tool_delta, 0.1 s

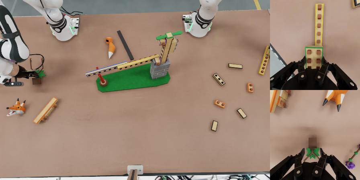R -707 968 454, 0 98 20, -100 1 -5, 62. L 979 996 666, 0 100 1, -87 -1 49, 64. Camera 1046, -2 94 34, 100 2 0

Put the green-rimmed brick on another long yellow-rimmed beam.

R500500500500500500499 L500500500500500500460
